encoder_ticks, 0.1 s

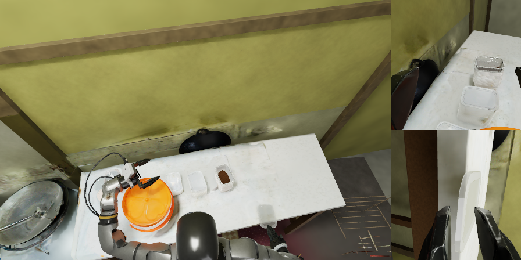R joints 11 -56 55 55 -42 -26 -76, 124 -329 7, 92 22 -31, 30 8 95, 20. L joints -37 74 4 6 -62 33 -65, 320 167 331, 46 -88 -10, -89 -46 -2, 81. Camera -100 7 1187, 57 -2 -82, -7 -100 -2
2173,1410,2669,2669,1572,1747,1178,20,1625,2885,2093,2114,1342,2426,1309,81

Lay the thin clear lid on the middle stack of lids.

2164,1421,2665,2672,1579,1747,1185,20,1625,2885,2093,2114,1342,2426,1309,82
